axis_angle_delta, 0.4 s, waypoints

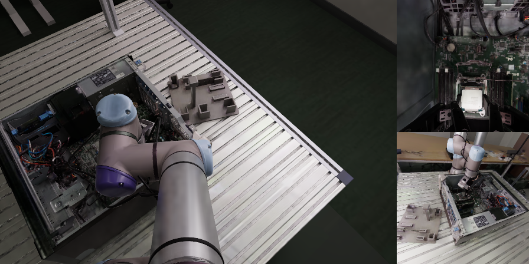R 332 -57 60, 0 0 -100, 100 0 0, 42. Camera -10 5 824, 38 -31 -87, -62 -79 1

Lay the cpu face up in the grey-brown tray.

position: 6.6 -6.8 11.9; rotation: 0.00 0.00 1.00 20.6; gripper: 3.0
